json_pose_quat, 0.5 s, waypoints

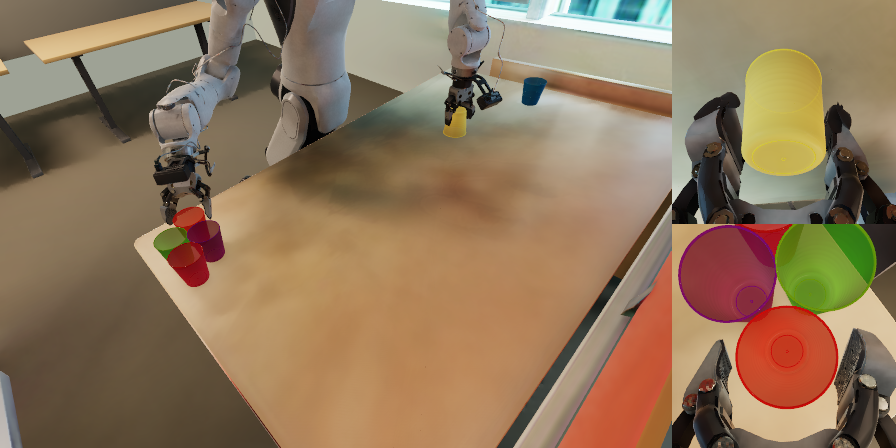R 237 -641 73, 59 -40 -70, -56 -83 -1, 90. L 403 226 49, 0 0 -100, -18 -98 0, 64. Camera 985 -779 616, -59 46 -67, 67 74 -8
{"right": {"position": [0.237, -0.641, 0.073], "rotation": [0.111, 0.882, -0.273, 0.369], "gripper": 0.090}, "left": {"position": [0.403, 0.226, 0.049], "rotation": [0.000, -0.996, 0.090, 0.001], "gripper": 0.064}}

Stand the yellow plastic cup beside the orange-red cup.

{"right": {"position": [0.222, -0.629, 0.124], "rotation": [0.111, 0.881, -0.273, 0.369]}, "left": {"position": [0.403, 0.227, 0.105], "gripper": 0.057}}
